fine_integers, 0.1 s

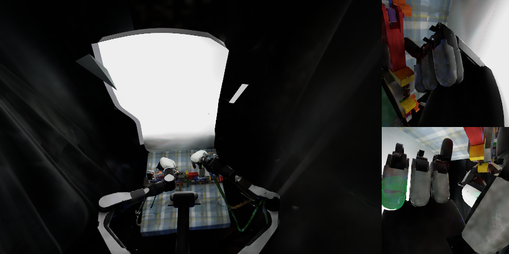R 494 -69 116, -36 57 -73, -91 -37 17, 63, tips 50 122 68, 60 34 75, 27 85 -6, 44 78 -15, 57 75 -29. L 491 133 88, 0 -9 -100, 100 4 0, 18, tips 38 -94 71, 42 -53 76, 19 -77 4, 34 -75 -9, 48 -74 -22. Camera -47 -45 1183, 64 0 -77, -3 -100 -3
49435,-6871,11619,-21863,15815,9827,6331,5049,12187,6765,5969,3428,7456,2735,8488,-594,4414,7829,-1507,5727,7542,-2905,49095,13301,8767,21380,22166,-976,1842,3808,-9424,7077,4161,-5275,7633,1930,-7658,375,3434,-7544,-864,4807,-7430,-2232

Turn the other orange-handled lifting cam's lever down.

49435,-7503,10589,-21953,15944,9846,6009,5033,12275,6770,5969,3425,7456,2728,8485,-600,4414,7829,-1507,5724,7542,-2908,49096,13301,8767,21406,22166,-979,669,3806,-9451,7085,4162,-5259,7640,1929,-7658,375,3431,-7543,-867,4806,-7430,-2232
